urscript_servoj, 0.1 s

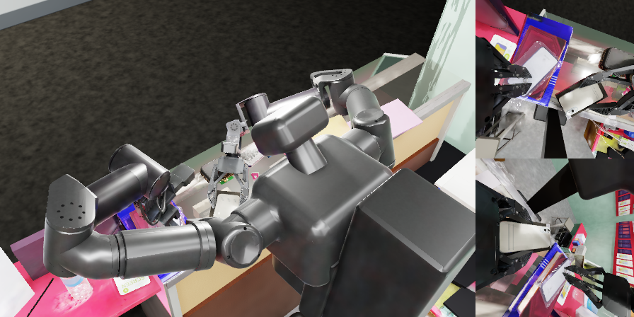R joints 109 -137 -88 -106 -32 3 64, 268 25 33, -51 58 -64, 75 66 0, 74. L joints 35 118 38 -144 87 61 -9, 274 220 67, 3 -13 -99, -97 -24 0, 14. Camera -377 522 1153, 52 -43 -74, -64 -77 0
servoj([1.8965, -2.3862, -1.5359, -1.8461, -0.5574, 0.0602, 1.1187]) # right
rq_move(72) # right
servoj([0.6161, 2.0581, 0.6581, -2.5207, 1.5270, 1.0617, -0.1557]) # left
rq_move(221) # left

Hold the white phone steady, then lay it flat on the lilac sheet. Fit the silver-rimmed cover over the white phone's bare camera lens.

rq_move(102) # right
servoj([0.5798, 2.0521, 0.6727, -2.5260, 1.5454, 1.0838, -0.1821]) # left
rq_move(237) # left
